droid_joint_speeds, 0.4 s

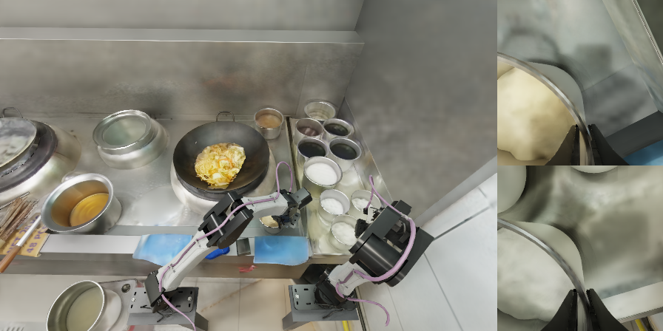R joints -50 89 42 -29 -9 -27, 203 -457 95, 27 -7 -96, -36 -93 -3, 6. L joints -58 146 113 -44 -7 -25, 298 -180 32, 22 -13 -97, -53 -85 -1, 5. Camera -128 -9 917, 64 -2 -77, -2 -100 1

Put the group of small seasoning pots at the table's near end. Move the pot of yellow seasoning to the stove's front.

[0.00, 0.00, -0.01, 0.00, 0.00, 0.00, 1.00, 0.00, 0.01, 0.01, -0.01, -0.01, -0.01, 1.00]
